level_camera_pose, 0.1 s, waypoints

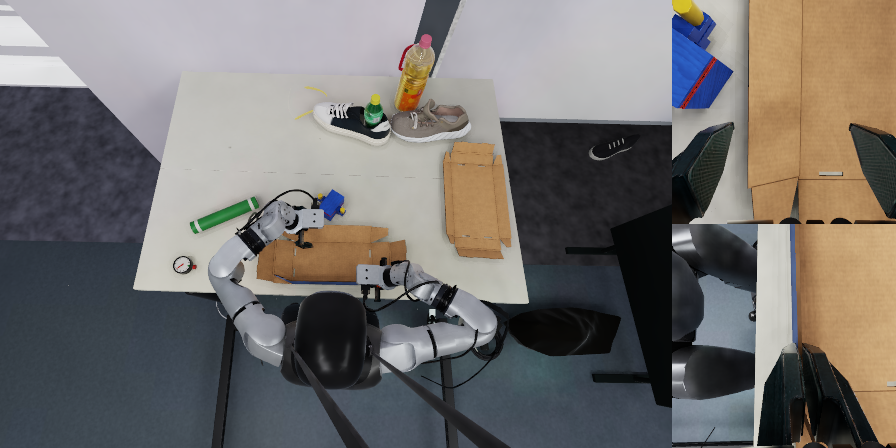R 92 948 153, -59 81 1, 2 0 100, 2. L -56 935 296, 47 88 -1, -1 -1 -100, 80. Camera 1000, 2 95 33, 100 -2 0
R523737288441581501502500600002 L486734324547588499499499400080

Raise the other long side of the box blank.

R523737288441581502502499600000 L485733325547588499498500400081
